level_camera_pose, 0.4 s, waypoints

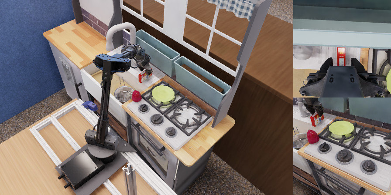R -6 782 839, 25 94 24, 71 -1 -71, 37. Camera 825, 0 76 65, 100 0 0
R499696460525594524571499429037

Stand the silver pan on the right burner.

R487687454520597514576494435038
